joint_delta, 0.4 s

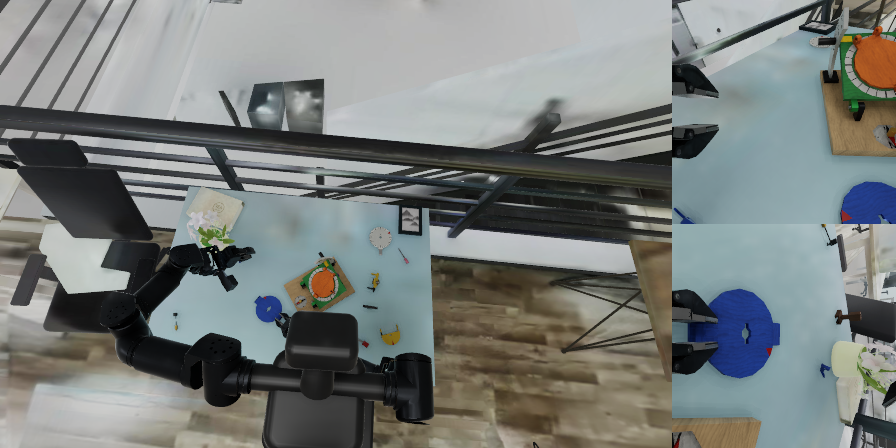R joints 5 -9 69 -81 -4 9 -12, 180 197 20, 47 73 -50, 84 -54 0, 18. L joints -38 77 -70 -87 -37 -35 -5, 414 336 170, 41 -57 -71, -41 58 -70, 26. Camera 72 -22 1427, 37 1 -93, 8 -100 2

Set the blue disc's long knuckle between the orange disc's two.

R520444484380466529516482 L535523491397734593390501
